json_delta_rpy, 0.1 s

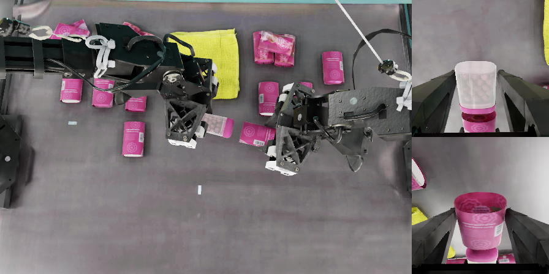R 46 -104 73, 8 36 -93, -97 23 0, 41. L 73 14 74, -6 -23 -97, 97 -23 -1, 34. Camera -169 6 806, 28 1 -96, 2 -100 0

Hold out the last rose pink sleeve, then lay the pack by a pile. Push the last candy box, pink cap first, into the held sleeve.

{"right": {"position": {"x": 0.0, "y": 0.5, "z": 0.3}, "grip": 0.48}, "left": {"grip": 0.36}}
